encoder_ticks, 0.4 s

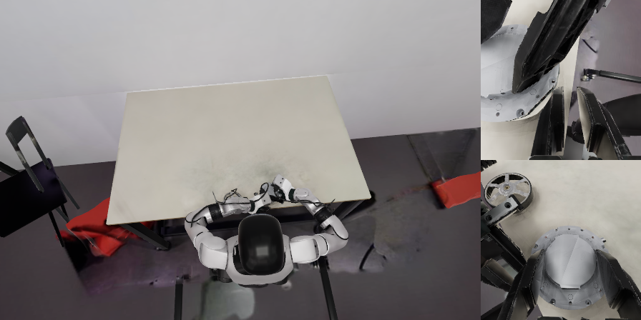R joints -22 -56 29 -9 43 27 33, 293 -88 50, 40 74 -54, 86 -51 -6, 57. L joints -48 34 -64 -14 -50 41 -7, 230 -75 24, 15 -74 -65, -98 -21 1, 14. Camera -123 45 1114, 48 0 -88, -5 -100 -2
1801,1411,2381,1943,2541,2352,2428,57,1499,2431,1321,1890,1483,2514,1964,14

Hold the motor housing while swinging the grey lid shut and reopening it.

1597,1425,2415,2069,2662,2619,2531,40,1499,2434,1320,1892,1486,2511,1963,14
